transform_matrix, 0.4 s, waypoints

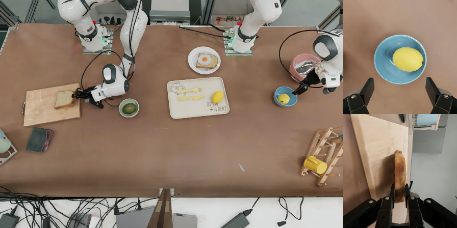R 435 -567 68, 5 -96 -28, 3 -28 96, 20. L 428 744 155, 0 -1 -100, 74 -67 0, 83. Camera 884 8 1035, -33 1 -95, 0 100 1
right matrix: 0.998 0.032 0.053 0.435 0.060 -0.278 -0.959 -0.567 -0.016 0.960 -0.280 0.068; gripper: 0.020
left matrix: 0.675 0.738 0.001 0.428 0.738 -0.675 -0.006 0.744 -0.004 0.005 -1.000 0.155; gripper: 0.083

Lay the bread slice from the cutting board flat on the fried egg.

right matrix: 0.999 0.012 0.048 0.439 0.050 -0.249 -0.967 -0.567 0.001 0.968 -0.249 0.066; gripper: 0.014
